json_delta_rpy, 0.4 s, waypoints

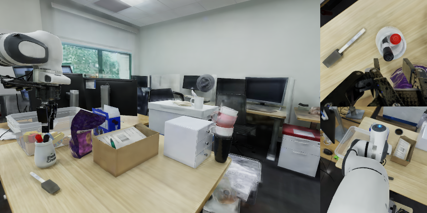R 361 73 152, -11 -3 -99, 59 80 -9, 42. Camera 138 -597 360, 81 56 -19, 57 -82 3

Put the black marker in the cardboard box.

{"arm": {"position": {"x": -7.2, "y": 2.0, "z": -30.7}, "rotation": {"roll": 1.3, "pitch": -1.8, "yaw": -3.2}}}
